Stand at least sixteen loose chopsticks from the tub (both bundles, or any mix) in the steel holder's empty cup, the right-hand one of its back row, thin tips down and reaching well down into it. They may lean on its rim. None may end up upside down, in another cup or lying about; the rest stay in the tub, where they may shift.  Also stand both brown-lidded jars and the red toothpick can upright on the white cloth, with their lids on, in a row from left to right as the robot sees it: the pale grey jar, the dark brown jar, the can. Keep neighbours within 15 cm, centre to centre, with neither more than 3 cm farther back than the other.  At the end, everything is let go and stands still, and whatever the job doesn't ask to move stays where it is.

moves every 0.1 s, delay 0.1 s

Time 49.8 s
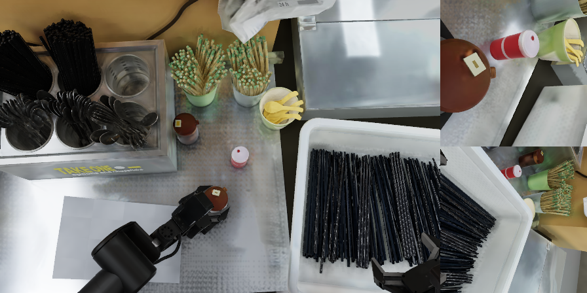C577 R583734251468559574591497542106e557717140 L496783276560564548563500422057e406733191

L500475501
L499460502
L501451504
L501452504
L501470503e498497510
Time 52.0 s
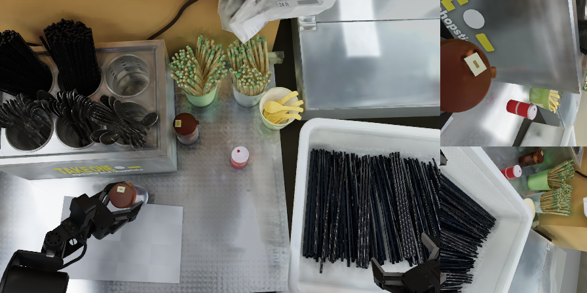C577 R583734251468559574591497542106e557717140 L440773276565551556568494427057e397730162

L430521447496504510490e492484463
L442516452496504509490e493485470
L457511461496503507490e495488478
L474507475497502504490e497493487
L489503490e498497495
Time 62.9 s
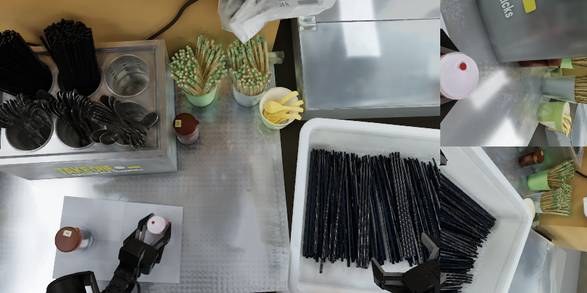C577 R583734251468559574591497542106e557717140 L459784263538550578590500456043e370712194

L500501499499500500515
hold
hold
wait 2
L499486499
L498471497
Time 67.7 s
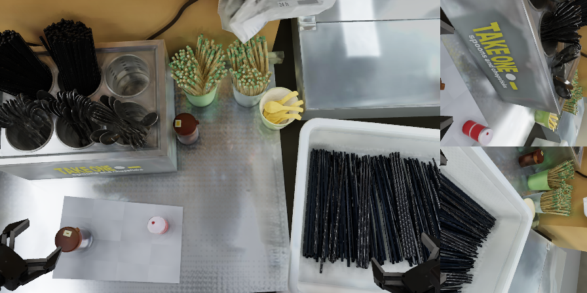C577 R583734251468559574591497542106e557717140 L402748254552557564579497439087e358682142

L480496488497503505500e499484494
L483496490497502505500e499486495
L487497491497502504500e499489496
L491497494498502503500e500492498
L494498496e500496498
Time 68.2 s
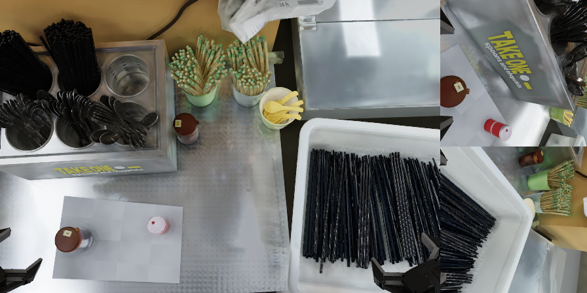C577 R583734251468559574591497542106e557717140 L393746249550564558575500434087e357675140

L498499498e500498499
hold
hold
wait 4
R498501502e500501501
R493503508501499502500e500504506
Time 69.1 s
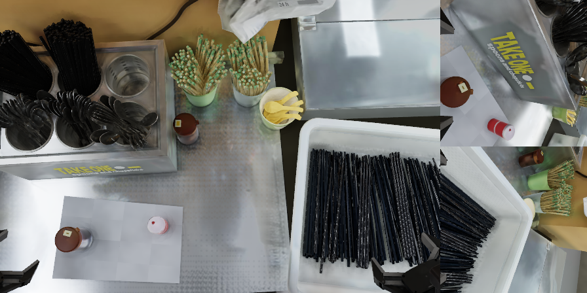C577 R582734251468559574591497542106e557718141 L393746249550564558575500434087e357674139

R486506517502497505500e501508513
R479509527503496508500e502512520
R470511535504495510500e501515526
R460511541504493511500e500516531
R451511546504491511500e501517537
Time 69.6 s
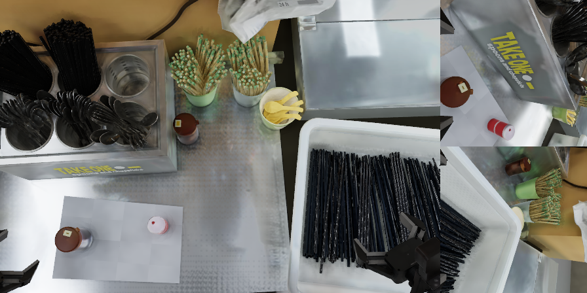C577 R570739265455550574587507549106e558723151 L393746249550564558575500434087e357674139

R443509549504489511500e501516542
R435507551503487511500e500515547
R428505551502486510500e500513551
R422503548502485508500e499509553
R418502543501484505500e498505554
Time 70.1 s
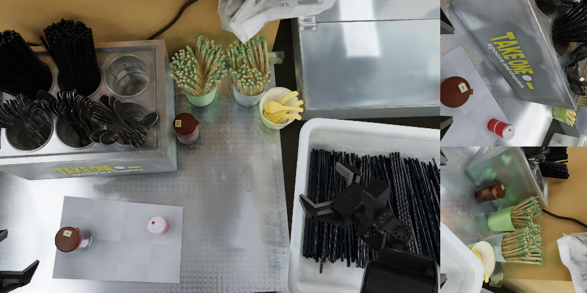C577 R541743288434538565574518565106e558729171 L393746249550564558575500434087e357674139

R418502538500483502500e498501555
R420503532500483500500e499497555
R424505526500484497500e499493553
R431509520500485494500e498489551
R441511516500486492500e498486549
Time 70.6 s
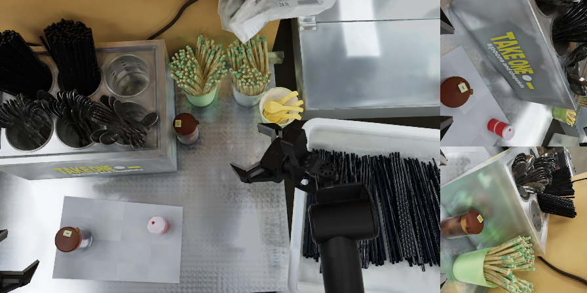C577 R498747307418539541551518584106e558728200 L393746249550564558575500434087e357674139

R452515513500487489500e499483546
R463518512500489487500e499481542
R474520511501491487500e500481537
R485520511501493486500e501480533
R495520512501495486500e501481529
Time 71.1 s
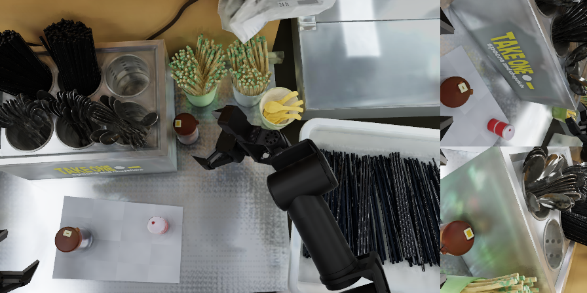C577 R481757313422557526538509592106e558720220 L393746249550564558575500434087e357674139

R501517513502496487500e501482524
R505516512502497489500e501484520
R507512510502498491500e501487515
R507508508501499493500e501490511
R505504506501500496500e500494507
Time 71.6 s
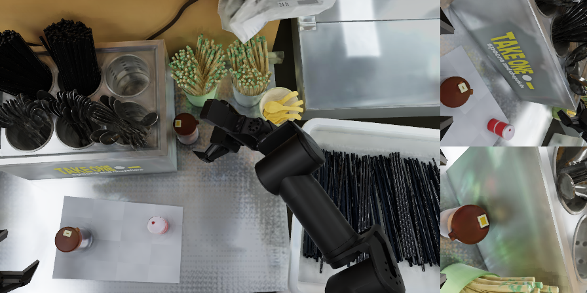C577 R483765318432570524534501594106e559713229 L393746249550564558575500434087e357674139

R503501503e500497503
hold
hold
hold
hold
R497505502500500500484
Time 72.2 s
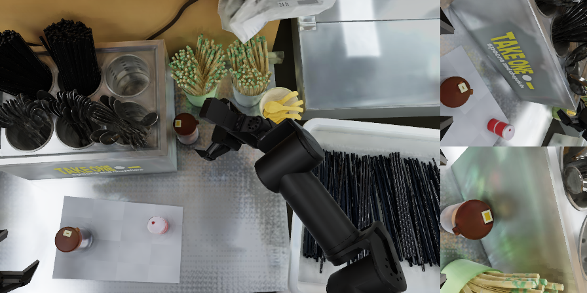C577 R484765318433570525535500594106e559712230 L393746249550564558575500434087e357674139

R493510502500500500484
R491513502500500500488
R492512502
R493512502
R493512503500500499485
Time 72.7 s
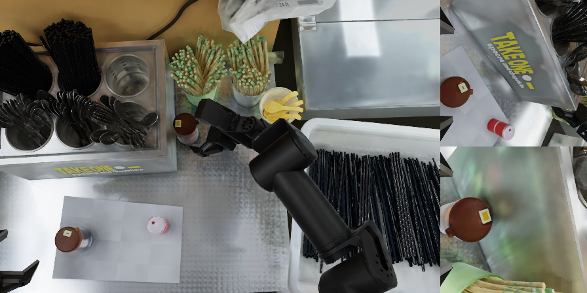C577 R480771320433570525535500594091e554712231 L393746249550564558575500434087e357674139

R492512503500500499485
R492512503500500500489
R492513502
R494512502
R493511502500500500495
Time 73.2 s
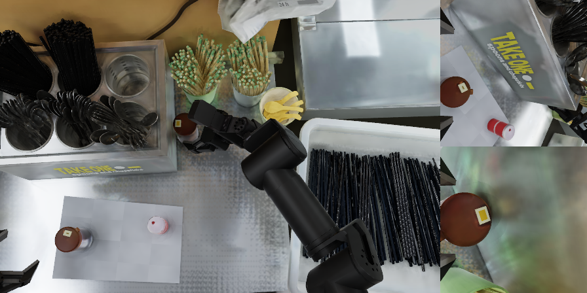C577 R477777321433570525535500594076e549713233 L393746249550564558575500434087e357674139

R492511503
R493511502
R493510502
R494511503
R495507502500500500470e493495506
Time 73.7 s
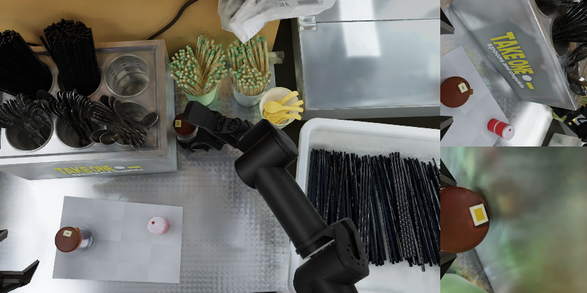C577 R473782322433570525535500594072e544712235 L393746249550564558575500434087e357674139

R499502501500500499470e499496504
R502500500500499499480
R501500500500500500485
R501500500500500500485
R500500500500500500485
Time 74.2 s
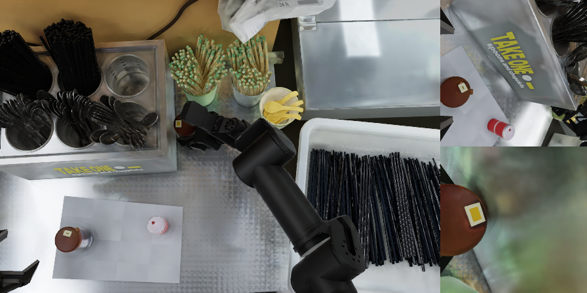C577 R473783322434571525534500594057e543712236 L393746249550564558575500434087e357674139

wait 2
R502496500
R504492499
R506489498
R507488496
R508489496
R508489496
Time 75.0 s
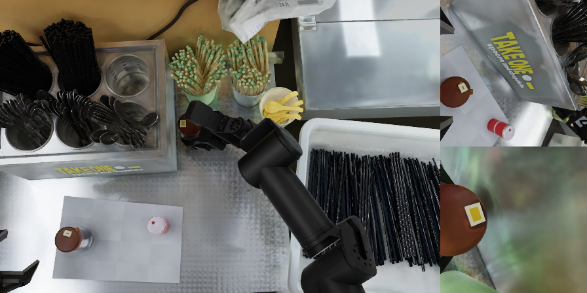C577 R476779321434571525535500594057e548712234 L393746249550564558575500434087e357674139

R506490496
R503492494
R501494492
R501495492
R501495493
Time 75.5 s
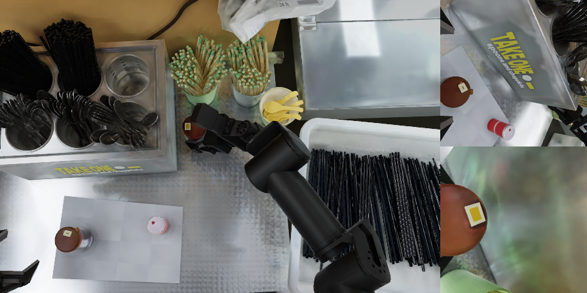C577 R479775318434571524534500594057e554713232 L393746249550564558575500434087e357674139

R500495494
R500496495
R500496496
R500497496
R500497496
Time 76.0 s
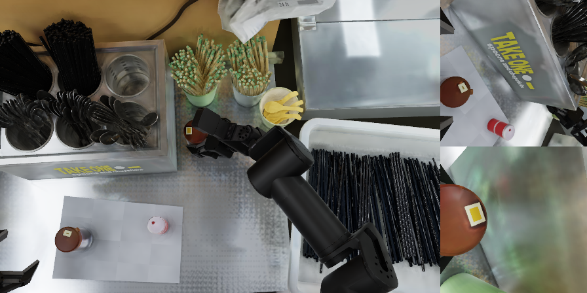C577 R480774315434571524534500594057e557713230 L393746249550564558575500434087e357674139

R500497496e506497500
R500497497e506497501
R500496498
R499495498
R499496497
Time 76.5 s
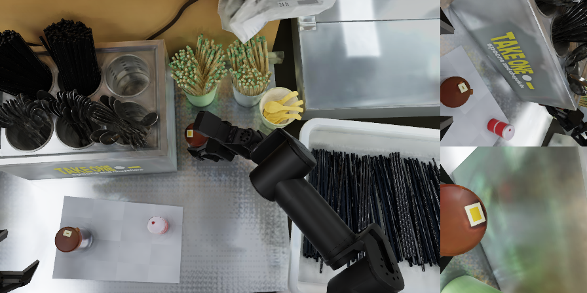C577 R480773313434571525534500594057e559713229 L393746249550564558575500434087e357674139

R499497496
R500497497
R500497497
R500497497
R499497497
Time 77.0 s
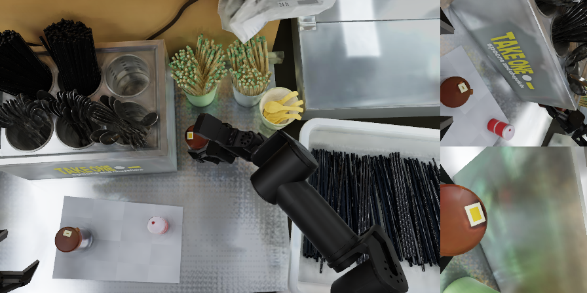C577 R481772312434571524534500594057e560713228 L393746249550564558575500434087e357674139

R499497498
hold
hold
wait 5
R498499494501498501490e502503496
R495496478503493503490e508510483
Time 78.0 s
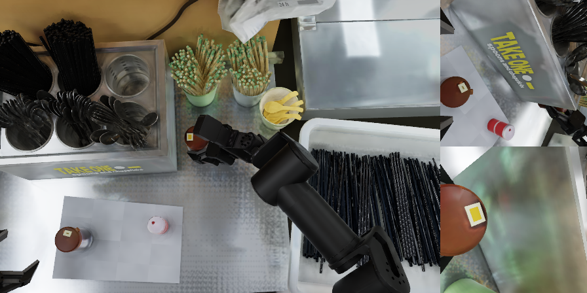C577 R480771311433570525534499594057e562714226 L393746249550564558575500434087e357674139

R494492458506488505490e515517467
R496488444509485505490e520519455
R500486441510485504490e521516451
R502486448508487503490e518511457
R503491465505492501490e512505471
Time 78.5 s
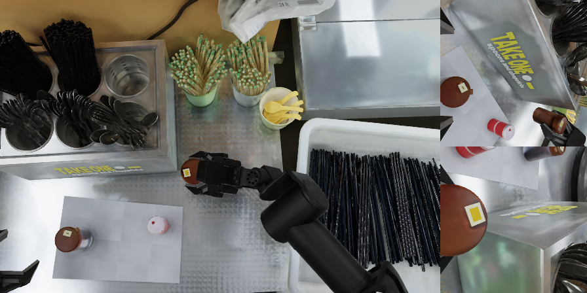C577 R478764286423562517510485598057e569720209 L393746249550564558575500434087e357674139

R502496485502497500490e505502487
R501499496
hold
hold
hold
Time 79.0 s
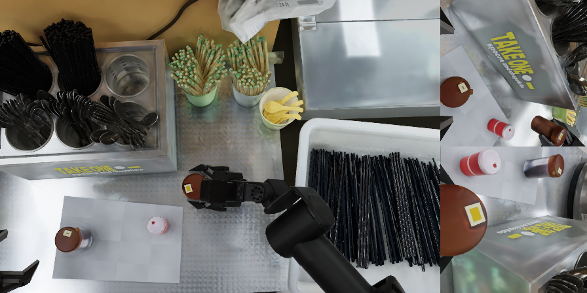C577 R479763282423562516507483598057e570721205 L393746249550564558575500434087e357674139

R493501498500500501490e498501501
R476502496498501504490e491503506
R455503492495502506490e483504514
R439505487493503506490e476504521
R430508479492502504490e470503525
R428512469492500501490e466501528
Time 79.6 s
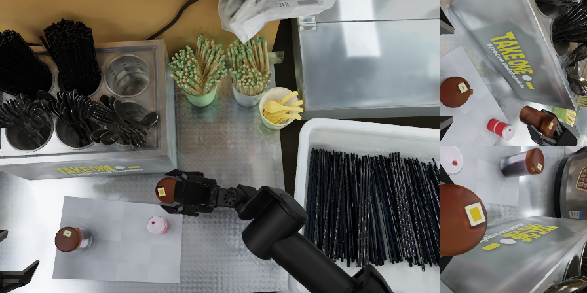C577 R459765279419557516513492599057e563722210 L393746249550564558575500434087e357674139

R432517463493499497490e465498529
R443522460495498493490e465495528
R457524460497497490490e468492526
R471523465499497489490e473491522
R483519474501497490490e479492517
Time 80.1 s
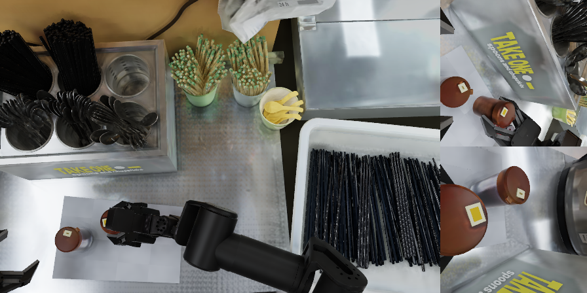C577 R429777258426567508513502599057e547721223 L393746249550564558575500434087e357674139

R492513486502498493490e488495510
R498505496501499497490e495497504
hold
hold
hold
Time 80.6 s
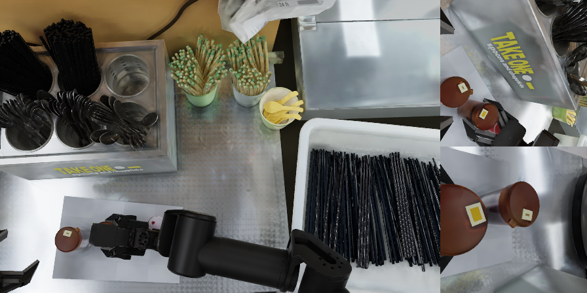C577 R427780255430571508511500599057e543719227 L393746249550564558575500434087e357674139

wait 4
R500504500
R500508500
R499506500500500500519
R499503498500500500519
R499501498500500500515
R501502499
